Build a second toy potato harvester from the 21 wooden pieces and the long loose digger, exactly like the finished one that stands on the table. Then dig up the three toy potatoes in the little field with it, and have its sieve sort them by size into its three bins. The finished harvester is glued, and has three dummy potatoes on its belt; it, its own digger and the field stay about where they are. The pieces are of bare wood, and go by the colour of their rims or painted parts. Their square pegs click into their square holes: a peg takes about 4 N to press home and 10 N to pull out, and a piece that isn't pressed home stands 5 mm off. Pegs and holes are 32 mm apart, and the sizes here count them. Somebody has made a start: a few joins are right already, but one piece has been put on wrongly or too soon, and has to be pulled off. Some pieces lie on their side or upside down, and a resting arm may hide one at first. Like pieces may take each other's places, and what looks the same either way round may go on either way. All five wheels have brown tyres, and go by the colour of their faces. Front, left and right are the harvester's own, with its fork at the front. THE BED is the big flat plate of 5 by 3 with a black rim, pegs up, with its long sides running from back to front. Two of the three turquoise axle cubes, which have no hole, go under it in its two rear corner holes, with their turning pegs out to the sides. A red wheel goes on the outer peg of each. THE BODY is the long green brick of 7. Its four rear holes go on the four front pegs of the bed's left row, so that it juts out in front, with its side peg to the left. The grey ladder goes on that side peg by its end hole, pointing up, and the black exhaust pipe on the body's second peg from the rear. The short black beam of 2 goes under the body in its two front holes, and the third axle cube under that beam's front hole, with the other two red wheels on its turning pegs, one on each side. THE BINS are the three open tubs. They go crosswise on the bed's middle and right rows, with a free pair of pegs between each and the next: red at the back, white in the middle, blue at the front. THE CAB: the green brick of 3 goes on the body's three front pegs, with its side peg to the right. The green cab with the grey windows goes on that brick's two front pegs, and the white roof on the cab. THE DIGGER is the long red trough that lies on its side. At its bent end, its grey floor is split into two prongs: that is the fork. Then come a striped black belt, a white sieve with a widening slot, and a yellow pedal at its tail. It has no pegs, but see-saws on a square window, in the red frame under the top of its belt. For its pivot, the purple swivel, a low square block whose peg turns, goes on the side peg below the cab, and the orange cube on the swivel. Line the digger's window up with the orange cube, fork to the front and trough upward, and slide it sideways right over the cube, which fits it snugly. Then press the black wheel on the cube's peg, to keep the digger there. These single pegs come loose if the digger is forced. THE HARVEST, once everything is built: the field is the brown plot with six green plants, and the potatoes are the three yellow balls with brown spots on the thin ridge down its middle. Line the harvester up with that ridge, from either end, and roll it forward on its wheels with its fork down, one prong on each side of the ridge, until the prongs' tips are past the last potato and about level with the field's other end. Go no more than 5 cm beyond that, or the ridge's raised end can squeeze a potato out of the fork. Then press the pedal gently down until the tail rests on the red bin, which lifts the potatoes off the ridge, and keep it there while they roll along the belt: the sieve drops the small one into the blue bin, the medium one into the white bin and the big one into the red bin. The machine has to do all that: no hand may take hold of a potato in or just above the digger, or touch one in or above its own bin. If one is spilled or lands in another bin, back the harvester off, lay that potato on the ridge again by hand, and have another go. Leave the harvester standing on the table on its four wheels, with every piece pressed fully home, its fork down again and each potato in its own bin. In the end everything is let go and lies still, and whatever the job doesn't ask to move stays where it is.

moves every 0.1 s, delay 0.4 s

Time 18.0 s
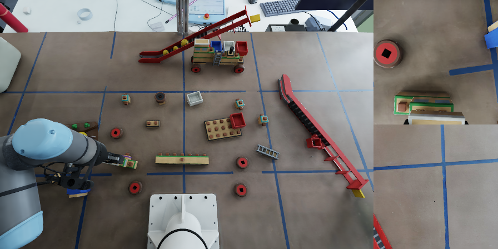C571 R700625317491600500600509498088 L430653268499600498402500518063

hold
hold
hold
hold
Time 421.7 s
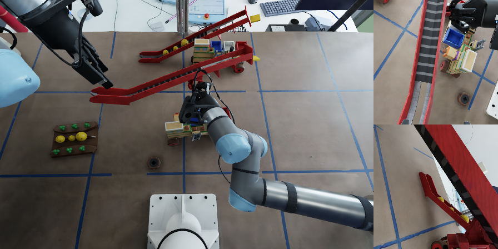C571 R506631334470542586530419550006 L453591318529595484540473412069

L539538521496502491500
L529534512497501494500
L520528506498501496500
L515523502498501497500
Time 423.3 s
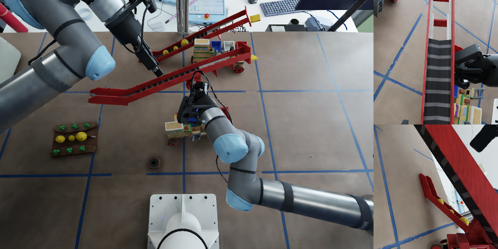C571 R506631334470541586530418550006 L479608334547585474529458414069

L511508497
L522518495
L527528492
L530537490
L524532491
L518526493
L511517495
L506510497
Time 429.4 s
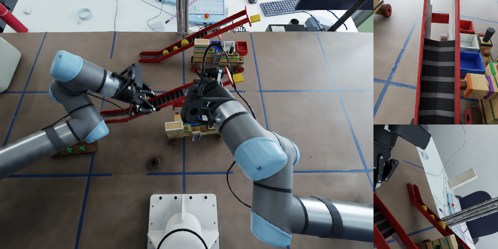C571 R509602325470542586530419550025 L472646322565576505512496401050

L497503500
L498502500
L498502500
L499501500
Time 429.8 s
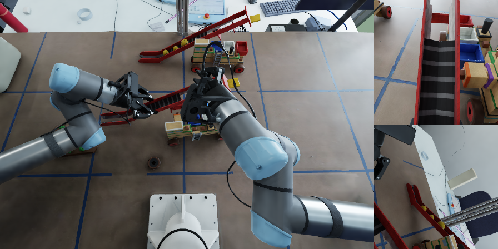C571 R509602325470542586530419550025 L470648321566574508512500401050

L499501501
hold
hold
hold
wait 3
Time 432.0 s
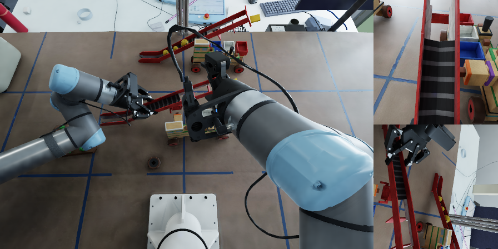C571 R511588309476564573470424557084 L470649321566574508512500401050

R484524483485459462500
R483526484484457465500
R483528485483456467500
R481531485482454469500
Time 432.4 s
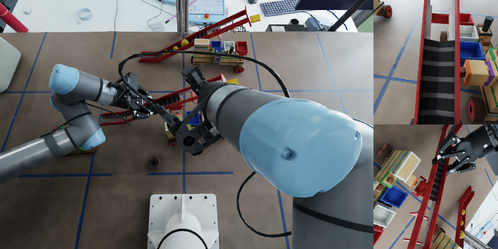C571 R507593304482579559430448548084 L470649321566574508512500401050

R480535485481453471500
R475544484484461478500
R472553483487469483500
R471557485492480490500
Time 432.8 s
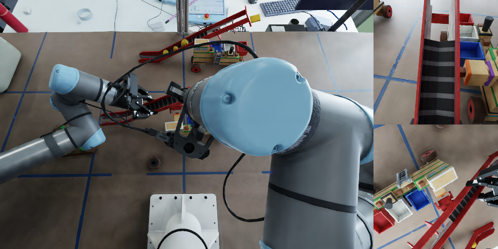C571 R503600300489590543405478523084 L470649321566574508512500401050

R472559487495488494500
R476552489497494497500
R482544493499497499500
R488534496
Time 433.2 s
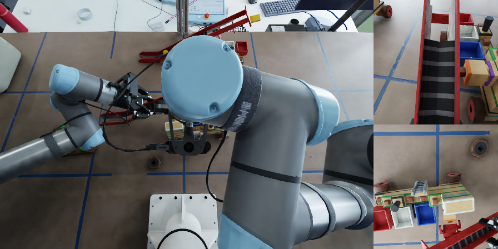C571 R497611297496596528400497494084 L470649321566574508512500401050

R492527499
R496519500
R498512500
R499507500
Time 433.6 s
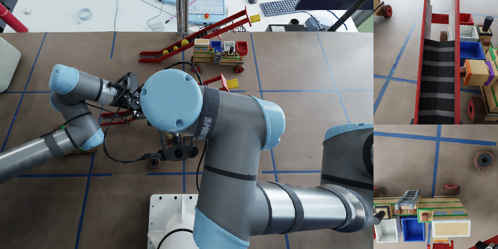C571 R491622294496597526401499489084 L470649321566574508512500401050

R500504500
R500503500
R501502500
hold
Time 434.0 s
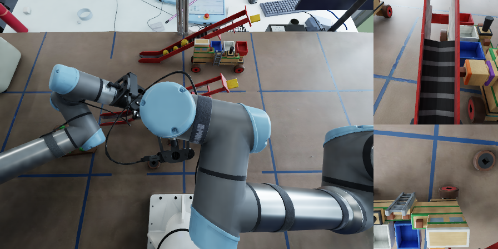C571 R490626294496596526401499488084 L470649321566574508512500401050

hold
hold
hold
hold
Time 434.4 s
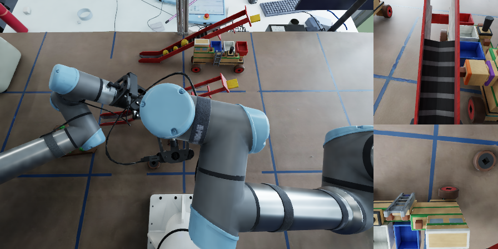C571 R490627294496596526401499488084 L470649321566574508512500401050

R500510499
R499520498
R499530498499500499500
R499536499
R499538502
R499538504
R499531505
R499525504
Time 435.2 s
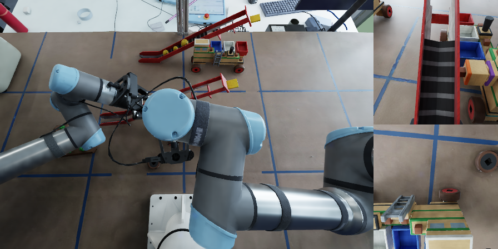C571 R490632294497597526401500488084 L470649321566574508512500401050

R499516503
R499510502
R500505501500499500460
R500502500500499500460
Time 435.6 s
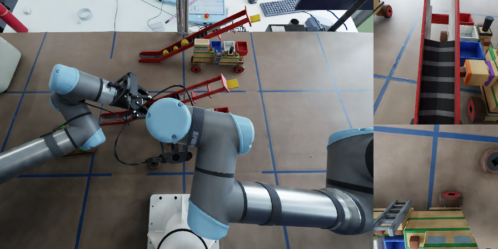C571 R490640295497597525401500488084 L470649321566574508512500401050

R500501500500499500460
hold
R500500500500500500460
R500500500500500500460
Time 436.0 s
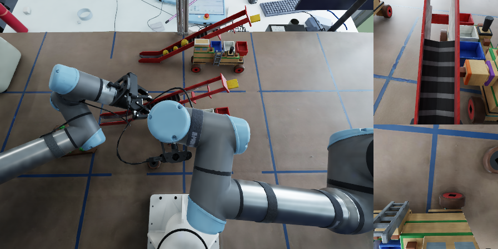C571 R490643295497597525401500488084 L470649321566574508512500401050

R500500500500500500460
R500500500500500500460
hold
hold
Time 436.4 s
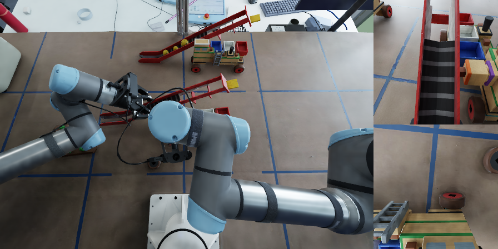C571 R490643295497597525401500488064 L470649321566574508512500401050

hold
L500499500
L500499497
L500499494
L500500494
L500500495
L500500497
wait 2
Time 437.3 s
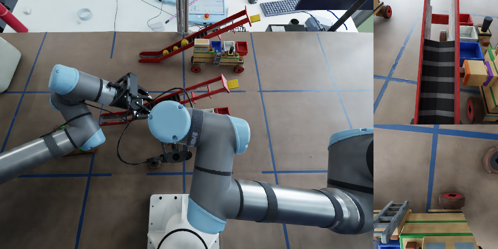C571 R490643295497597525401500488064 L470649320566574508512500401050

hold
hold
L500501499
L500501498
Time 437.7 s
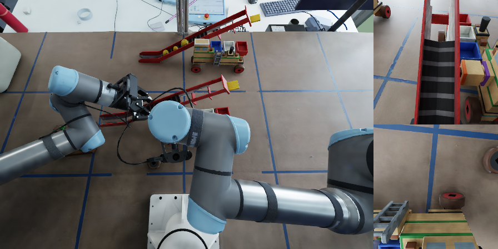C571 R490643295497597525401500488064 L470649319566574508512500401050

L500501497
L500501497
L500501496501500499490
L501501496
L501501496
L501500496
L501500497
L501500497500501498490
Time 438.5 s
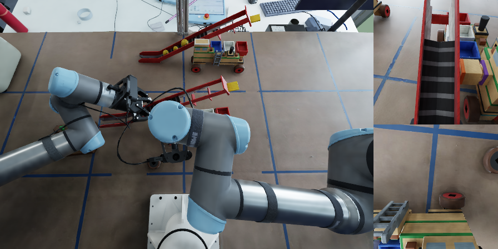C571 R490643295497597525401500488064 L470649318566574508512501401050

L501500496
L501501496
L500502496
L499503496
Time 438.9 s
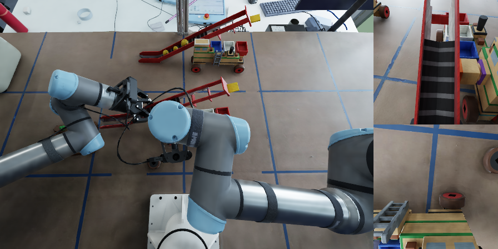C571 R490643295497597525401500488064 L470649317567574509512501401050

L499503496500500499490
L499503496
L500502497
L500502497
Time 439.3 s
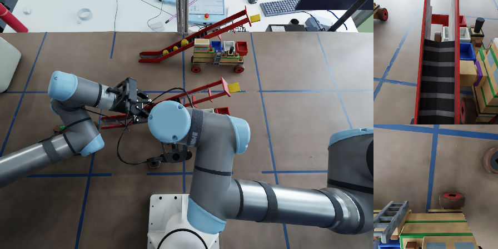C571 R490643295497597525401500488064 L471649316568573508511501401050

L500502497
L500501497
L500501496
L501500496
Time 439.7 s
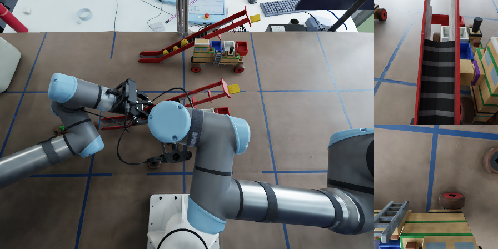C571 R490643295497597525401500488064 L471649315569572508511501401050

L501500497
L501500497
L500500497
L500500497
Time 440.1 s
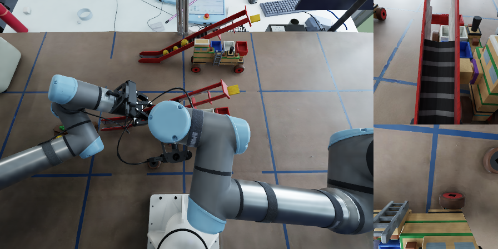C571 R490643295497597525401500488064 L470650315569572508511501401050

L500499496
L500499497
L500499498
hold
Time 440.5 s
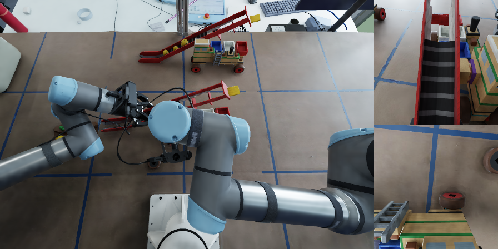C571 R490643295497597525401500488064 L471650314569572508511501401050

hold
hold
hold
L501500499
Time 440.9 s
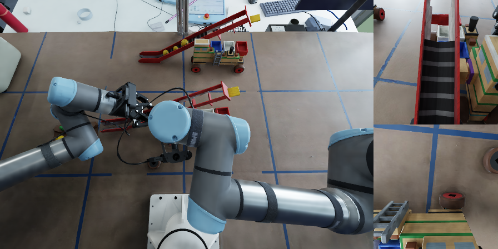C571 R490643295497597525401500488064 L471650313569572508511501401050

L501501498
L501501497
L500501498
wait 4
L500500498
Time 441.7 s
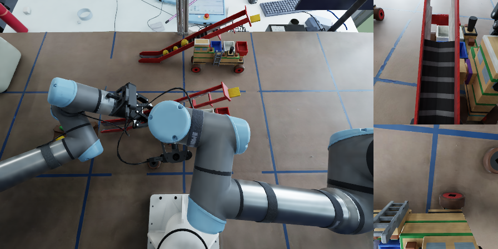C571 R490643295497597525401500488064 L471650312569572509511501401050

L501500497
L501500497
L501500496
L501500496
L501500496
L501500496
L501500496
L501500496
L501500496
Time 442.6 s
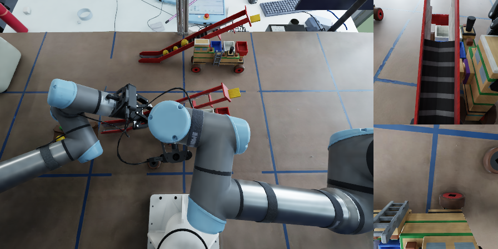C571 R490643295497597525401500488064 L471650311569572508511501401050

L501500496
L501500496
L501500496
L501500496
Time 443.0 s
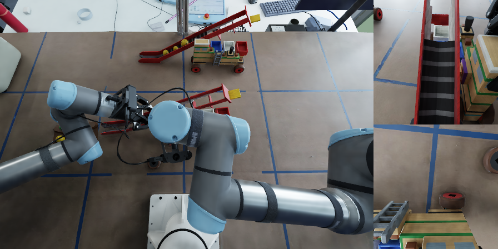C571 R490643295497597525401500488064 L471650310569572508511501401050

L501500496
L501499496
L501499496
L501499496
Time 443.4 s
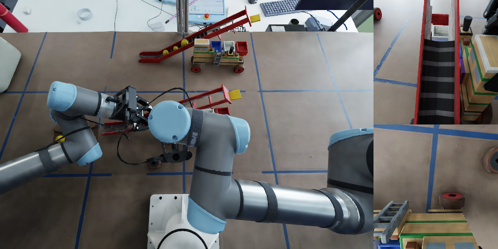C571 R490643295497597525401500488064 L471650310569572509511501401050

L501499496
L501499496
L501500496
L501500496
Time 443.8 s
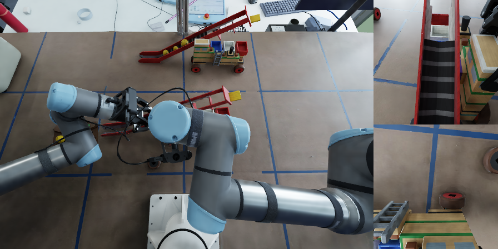C571 R490643295497597525401500488064 L471650309569572508511501401050

L501500496
L501500496
L501499496
L501499497
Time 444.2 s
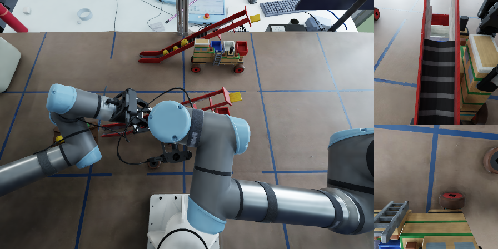C571 R490643295497597525401500488064 L471650308569572508511501401050

L500499498
hold
hold
hold
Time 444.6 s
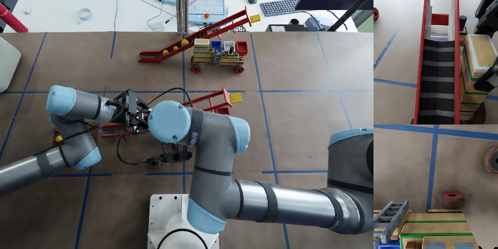C571 R490643295497597525401500488064 L471650307569572508511501401050

hold
L501500501500500499519
L500500501500500499519
L500500501500500499519
L500501501500500500519
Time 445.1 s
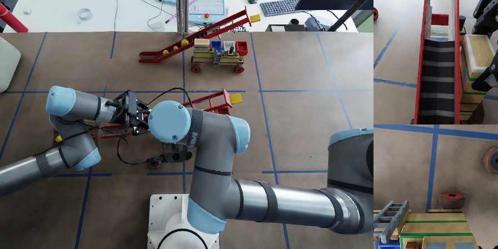C571 R490643295497597525401500488064 L471650306569572508511501401050

L500502501500500500517
L499502501
hold
hold
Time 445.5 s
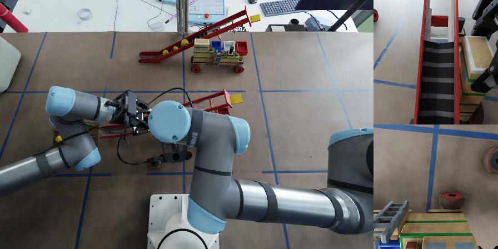C571 R490643295497597525401500488064 L472649306569572508511501401059

hold
hold
hold
hold
